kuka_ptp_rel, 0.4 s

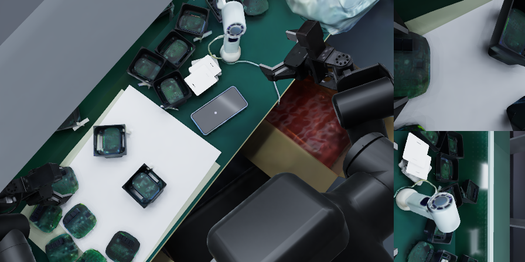R joints 22 -12 -28 -152 -1 69 41, 360 -328 191, 79 22 -57, 27 -96 0, 107. L joints -30 47 -32 -65 -14 -15 -81, 431 331 11, -9 -41 -91, -98 21 0, 76. Camera 167 46 1052, 15 -11 -98, -59 -81 0

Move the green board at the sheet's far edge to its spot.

L: PTP_REL {A1 0.28, A2 0.69, A3 0.43, A4 -1.78, A5 0.56, A6 1.00, A7 -0.89}
L: GRIP(65.6)
